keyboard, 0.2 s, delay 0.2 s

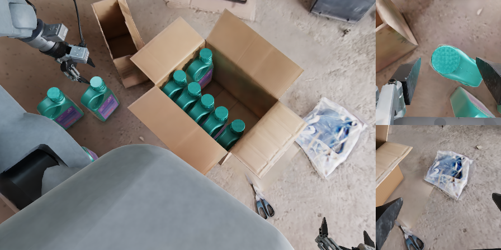R 400 798 -20, 28 58 77, 94 -2 -33, 101. L -329 904 459, 36 93 -6, -15 -1 -99, 63. Camera 1184, 0 96 30, 100 0 0

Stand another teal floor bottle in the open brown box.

L> f28 s2 z10
